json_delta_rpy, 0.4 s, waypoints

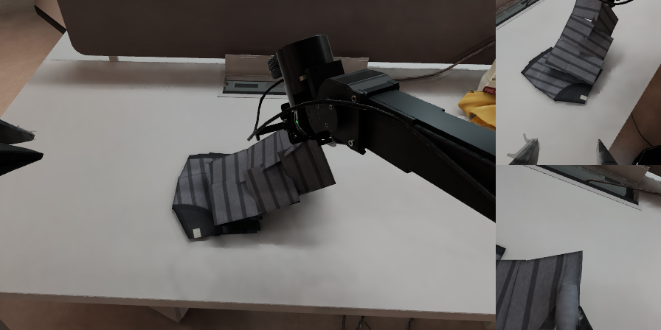R 499 -100 194, 78 -3 -63, 17 -95 25, 12. L 305 244 288, 51 -67 -54, -79 -61 1, 38. Camera -33 -36 608, 71 5 -70, 7 -100 0

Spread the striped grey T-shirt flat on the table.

{"right": {"position": {"x": 15.1, "y": -75.5, "z": -37.2}, "rotation": {"roll": 3.1, "pitch": 0.4, "yaw": 0.2}, "grip": 0.00}, "left": {"position": {"x": 0.0, "y": 0.0, "z": -0.1}, "rotation": {"roll": 0.0, "pitch": 0.1, "yaw": 0.0}, "grip": 0.42}}
